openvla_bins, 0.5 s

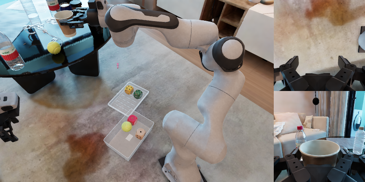R -309 -314 752, -100 1 6, 3 -76 65, 75. L -510 166 736, 1 65 76, 38 70 -61, 85. Camera 973, 0 -65 -76

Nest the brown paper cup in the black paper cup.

158 89 158 128 133 133 225 128 128 128 128 128 128 255
